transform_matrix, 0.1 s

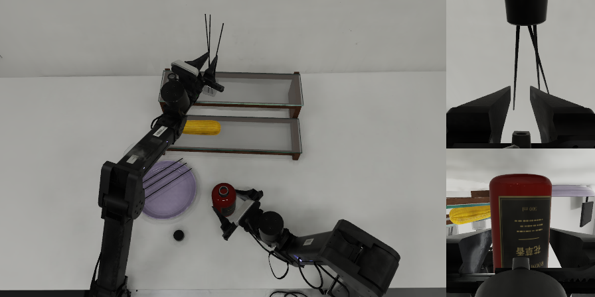R 265 7 66, 64 74 -19, -76 65 0, 69. L 635 36 269, 83 -51 23, 51 86 4, 24. Camera -10 -7 906, 47 1 -88, -1 -100 -2
right matrix: -0.125 -0.757 0.641 0.265 -0.143 0.653 0.744 0.007 -0.982 0.001 -0.190 0.066; gripper: 0.069
left matrix: 0.217 0.514 0.830 0.635 -0.081 0.857 -0.509 0.036 -0.973 0.043 0.228 0.269; gripper: 0.024

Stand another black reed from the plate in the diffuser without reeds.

right matrix: -0.126 -0.756 0.642 0.265 -0.142 0.654 0.743 0.007 -0.982 0.003 -0.190 0.066; gripper: 0.028
left matrix: 0.216 0.514 0.830 0.621 -0.081 0.857 -0.509 0.045 -0.973 0.043 0.226 0.267; gripper: 0.017
